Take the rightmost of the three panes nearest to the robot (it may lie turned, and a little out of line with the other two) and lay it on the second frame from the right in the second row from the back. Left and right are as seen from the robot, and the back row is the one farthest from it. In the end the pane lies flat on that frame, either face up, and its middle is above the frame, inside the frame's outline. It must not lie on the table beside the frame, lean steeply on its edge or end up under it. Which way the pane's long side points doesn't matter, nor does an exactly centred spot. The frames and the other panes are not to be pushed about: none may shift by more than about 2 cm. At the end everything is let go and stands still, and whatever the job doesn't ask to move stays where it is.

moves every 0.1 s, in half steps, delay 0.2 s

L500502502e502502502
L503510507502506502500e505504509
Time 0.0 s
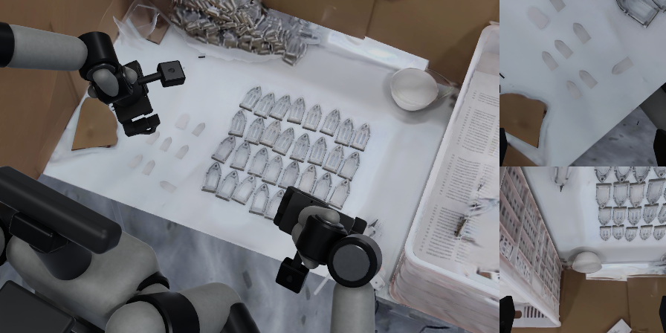C560 R532743362528583548413501549089e524736266 L449759429515596524534518408089e392659378

L506522511501514504500e509510520
L510538512499520504500e513518532
L516546517497524504500e516524541
L518558515497530506500e519530548
L519570511495534507500e520538552
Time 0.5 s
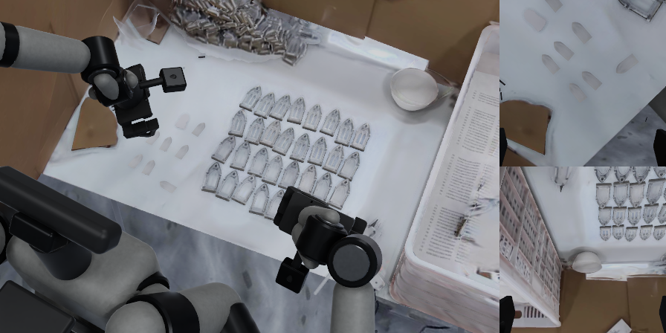C560 R532743362528583548413501549089e524736266 L449765431515596523525518405089e393661382

L517578505493536507500e522544554
L516584501493538507500e520550554
L515588494493540507500e520554552
L515592484489542506500e520558550
L514592478489542506500e519560546
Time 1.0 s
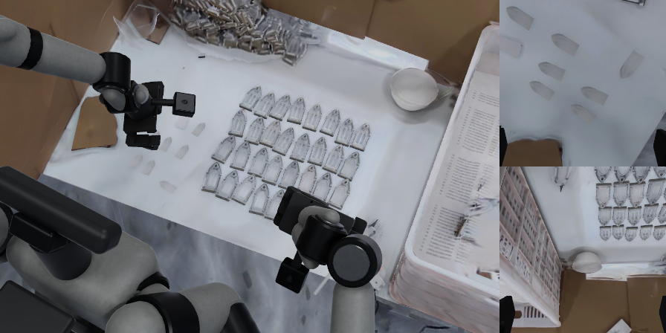C560 R532743362528583548413501549089e524736266 L451783433515598514494515401089e397671394

L512588476489540506500e516562541
L509584471489536506500e514562537
L507576469489534506500e513558530
L505566470491530505500e510550524
L506552475493524503500e509542518
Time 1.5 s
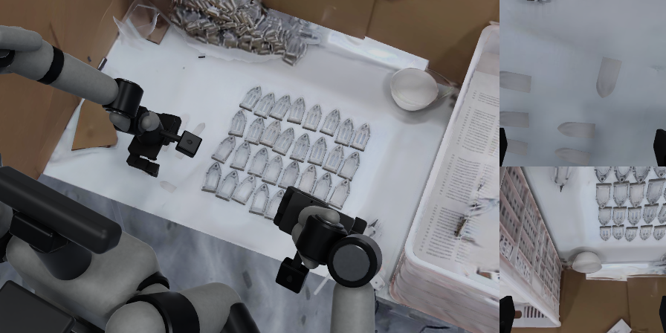C560 R532743362528583548413501549089e524736266 L452804428512599501461505408089e400685404

L505538481495518503500e508532513
L508522489498512502500e507520507
L510508500e506508503
L510500504
L509498506
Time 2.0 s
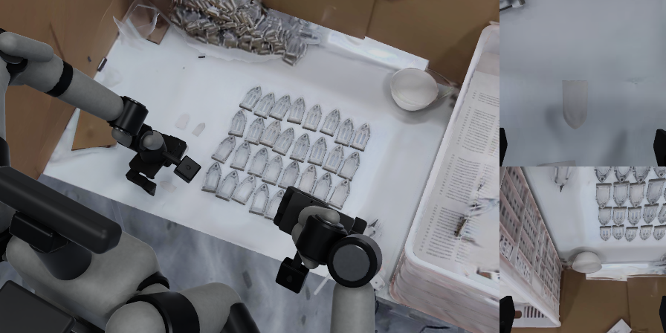C560 R532743362528583548413501549089e524736266 L452815423508599494447499415089e401693408

L510498504
L510496504
L510496504
L506498503
hold
hold
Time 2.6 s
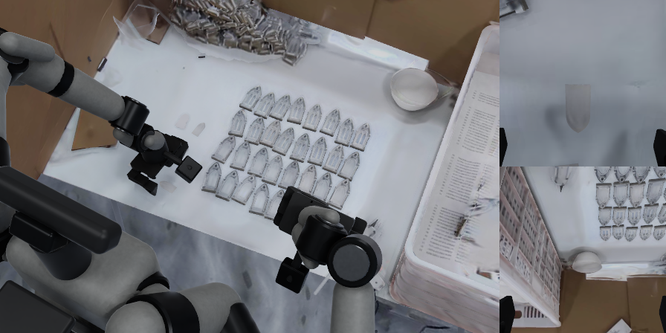C560 R532743362528583548413501549089e524736266 L453815423508599494446500416089e402694408

hold
hold
L502518500500500500474
L504536499500500500474
L503544494498500500460
L501540492498500500476
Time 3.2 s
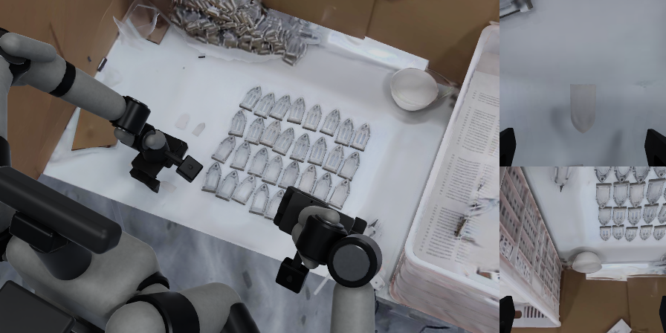C560 R532743362528583548413501549089e524736266 L453816424508600494446500416070e402695408

L502526500502498498486
L502518502
L500514500
L499512504
L502508502e491512503
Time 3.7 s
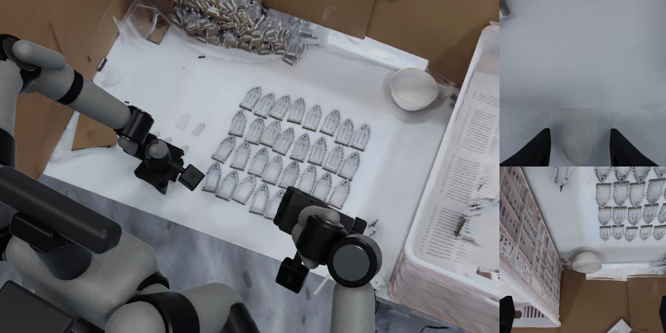C560 R532743362528583548413501549089e524736266 L453823422508599493446499416036e404701410

L502506502e491510503
L502506502500500498476
L500504502500500498476
L497504495500500500486
L497504495500500500494
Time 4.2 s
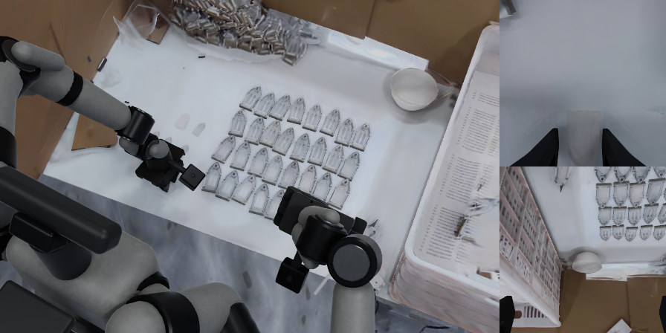C560 R532743362528583548413501549089e524736266 L454824423508599494446499416022e403702410

L498504498500500500494
L498504498500500500494
L496490497500500500504
L498474498
L498438498
L498408510
L496432514
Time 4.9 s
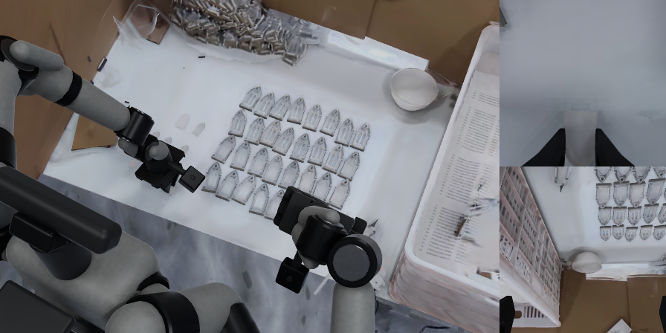C560 R532743362528583548413501549089e524736266 L454821421509599493445499417018e403700410

L494472511
L492500499
L494500499
L494500497
L496500499
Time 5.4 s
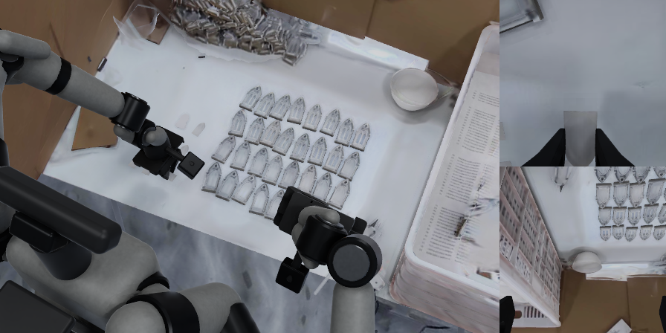C560 R532743362528583548413501549089e524736266 L455811423510599495445501417018e400692407

L496500501
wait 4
L508500501e504502501
L531500507505502497500e511510506
L569498513508506489500e523520510
L613496516511510480500e536532514
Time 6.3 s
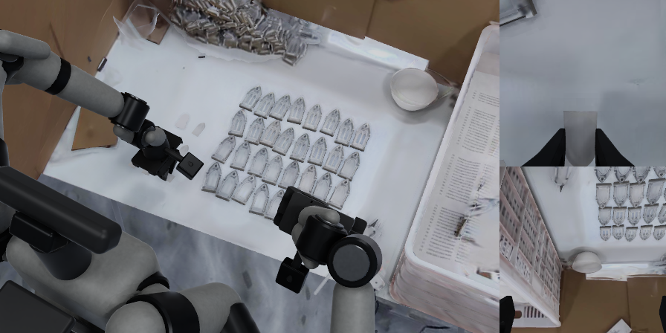C560 R532743362528583548413501549089e524736266 L454811423509599494446500416018e401693408

L645492519514512474500e548544518
L670488515515512470500e556556517
L689480508514508466500e563566514
L702470502512504459500e567572509
L707458498511498455500e572578503
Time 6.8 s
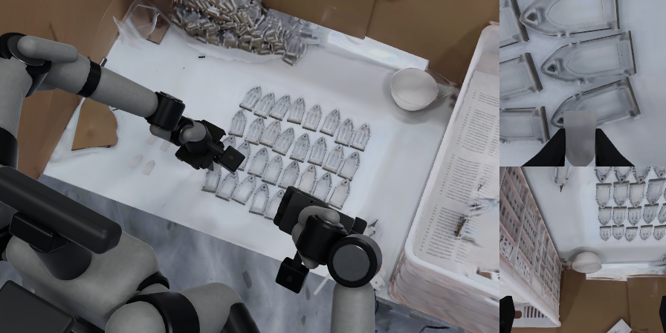C560 R532743362528583548413501549089e524736266 L485808428527596503442518421018e410702411

L703446500507490455500e574582495
L690438502503482454500e573584487
L669438508499476455500e572584479
L641446518492468458500e569582470
L610460532486460461500e566578464
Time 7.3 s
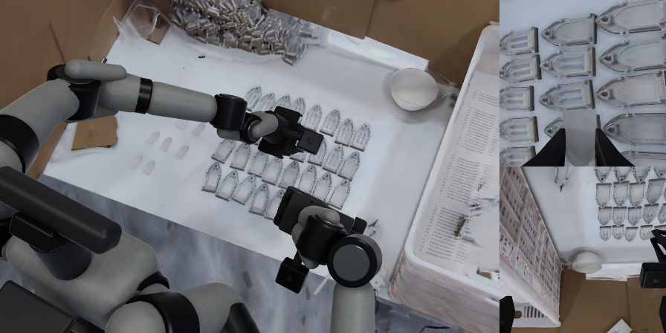C560 R532743362528583548413501549089e524736266 L534794432560579514462544419018e427720410

L581480537481456469500e561572459
L553506539475454476500e558566454
L529532533471454481500e552558454
L511556522469456489500e546550453
L494574509466458495500e542544454
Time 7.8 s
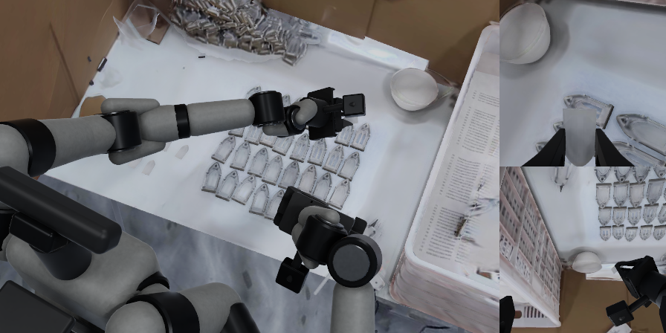C560 R532743362528583548413501549089e524736266 L556787443572563529506536407018e442737402

L489582492466462499500e537536455
L485584479467468503500e533528461
L484580471471474504500e528522466
L489566468477480504500e521516471
L490548472483486503500e516510478
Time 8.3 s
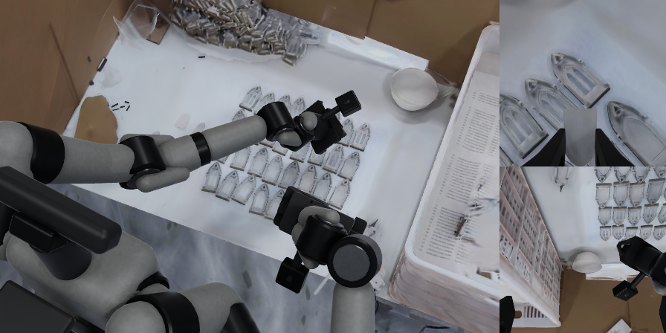C560 R532743362528583548413501549089e524736266 L553805445563570533538509408018e451747392

L495526479489492502500e510506487
L499510492496496501500e505502493
hold
hold
hold
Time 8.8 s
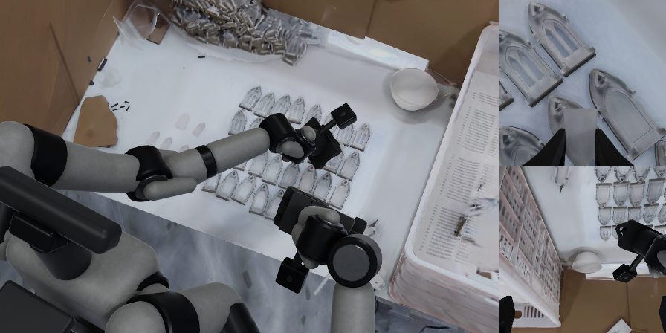C560 R532743362528583548413501549089e524736266 L551813441559575530546500411018e453749388

hold
hold
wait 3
L496508497
L495516493
L497518493
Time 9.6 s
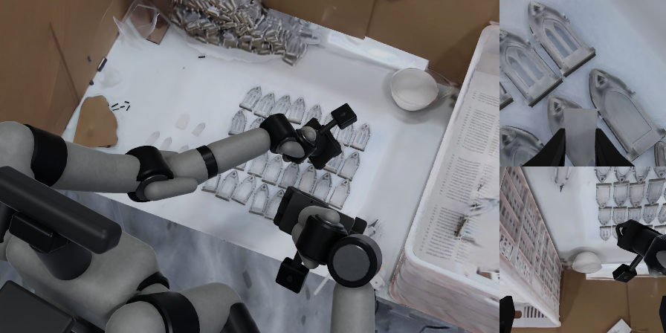C560 R532743362528583548413501549089e524736266 L551814440558575530546500411018e453749388

L500512498
L500504502
L502496502
L504494503500500498514
L504496503500500498512
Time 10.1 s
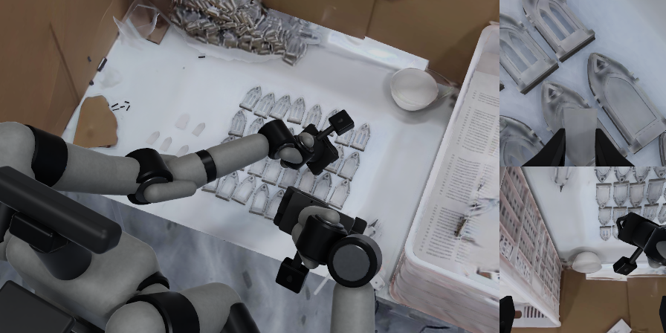C560 R532743362528583548413501549089e524736266 L550818439557576530546500411018e453750387

L504494501500500498509
L504494501
hold
hold
L498484500
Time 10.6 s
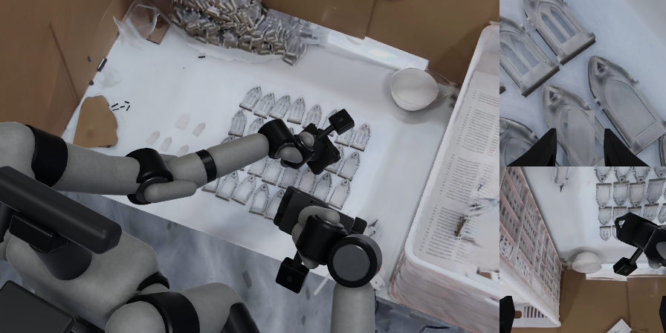C560 R532743362528583548413501549089e524736266 L550817440558576530546500411028e453751387

L496468497
L481442493502500500510
L461432488500498502510
L450438482500498502511
L446448481500498502506
L466480486
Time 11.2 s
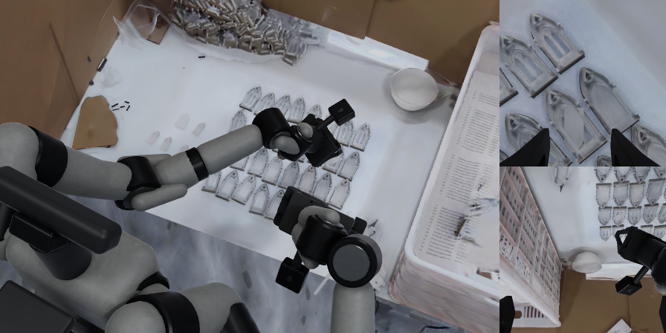C560 R532743362528583548413501549089e524736266 L548802437559575531546500411038e447757387

L484502497e494516487
L494512501e502508490
L497508495
L503498496
hold
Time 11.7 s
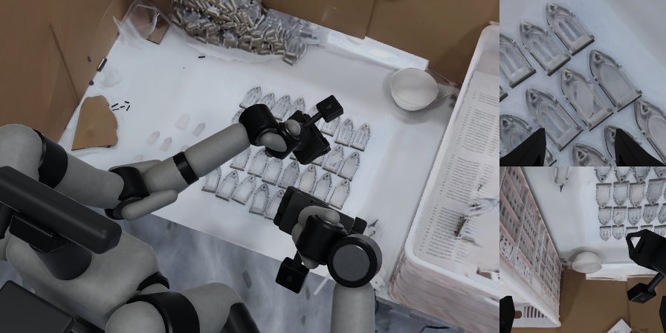C560 R532743362528583548413501549089e524736266 L541799435557576532547502412042e442762385

hold
hold
hold
hold
hold
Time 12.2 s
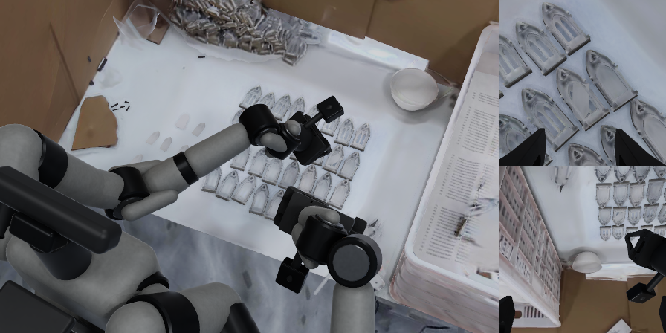C560 R532743362528583548413501549089e524736266 L542799435558576531546501411042e442762385

hold
hold
hold
hold
hold
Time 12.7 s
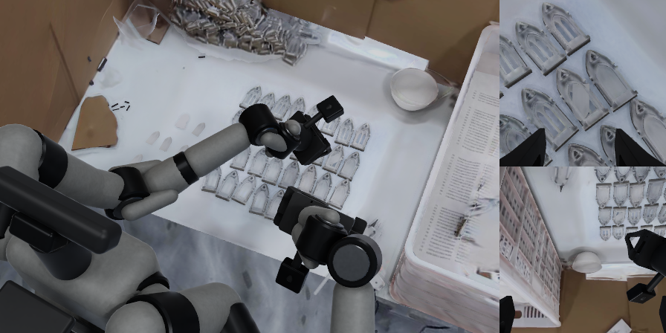C560 R532743362528583548413501549089e524736266 L542799435558576531546501411042e442762385

hold
hold
hold
hold
hold
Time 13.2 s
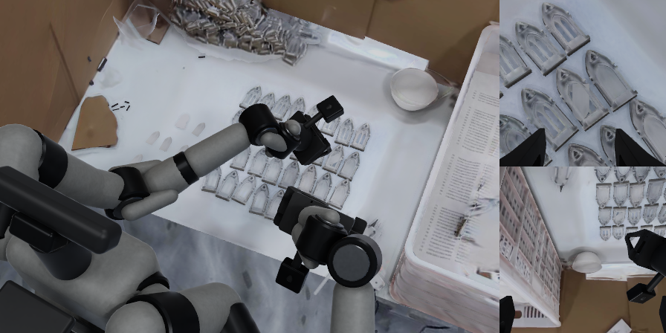C560 R532743362528583548413501549089e524736266 L542799435558576531546501411042e442762385

done
